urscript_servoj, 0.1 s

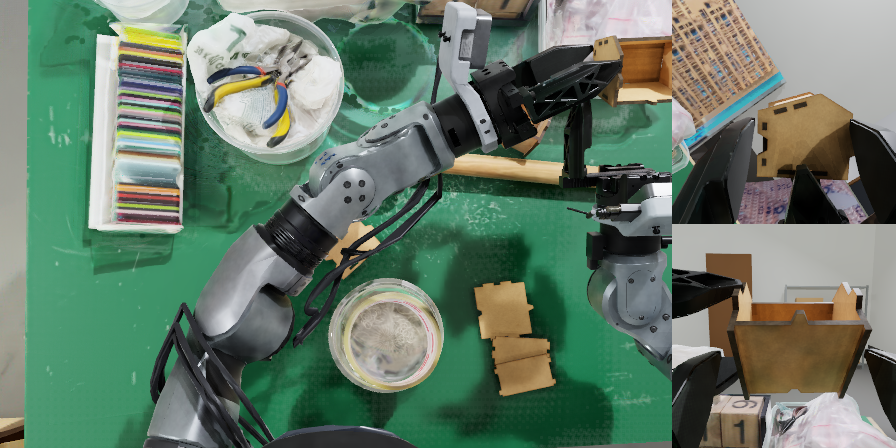R joints -80 -90 105 -13 66 -64 -45, 357 -236 192, 93 3 38, 3 -100 0, 79. L joints -94 3 -42 51 -112 19 -14, 378 -197 208, 36 -90 23, -57 -2 82, 54. Camera 162 12 742, 16 0 -99, -2 -100 0
servoj([-1.3912, -1.5704, 1.8268, -0.2241, 1.1461, -1.1226, -0.7803]) # right
rq_move(9) # right
servoj([-1.6417, 0.0481, -0.7290, 0.8936, -1.9614, 0.3284, -0.2474]) # left
rq_move(86) # left

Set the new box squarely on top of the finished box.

servoj([-1.4107, -1.5464, 1.8166, -0.1901, 1.1939, -1.1040, -0.7462]) # right
rq_move(6) # right
rq_move(133) # left
